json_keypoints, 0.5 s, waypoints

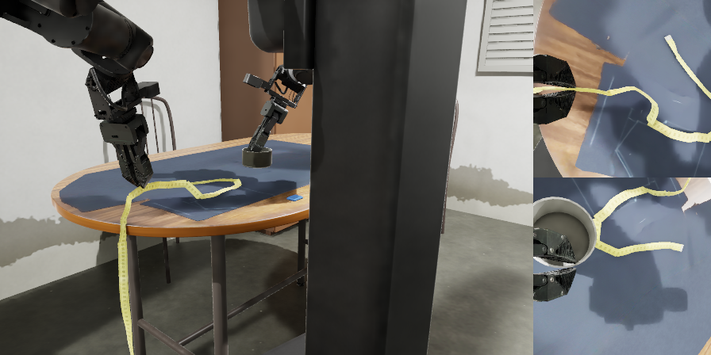R 354 -161 76, 19 46 -87, 92 -38 -1, 7. L 231 232 70, 16 -25 -96, -85 -53 0, 3. Camera -678 561 329, 77 -58 -25, -60 -80 0
{"right": {"points": [332.0, -215.9, 180.7, 341.8, -155.5, 76.5, 366.7, -165.9, 76.3]}, "left": {"points": [212.7, 261.3, 184.4, 221.7, 225.7, 69.5, 241.3, 238.0, 69.6]}}

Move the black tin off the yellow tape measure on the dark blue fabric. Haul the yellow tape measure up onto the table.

{"right": {"points": [298.7, -322.1, 177.7, 318.7, -264.5, 73.9, 336.3, -273.9, 73.9]}, "left": {"points": [212.6, 261.3, 184.0, 222.6, 226.6, 69.1, 239.6, 237.2, 69.1]}}
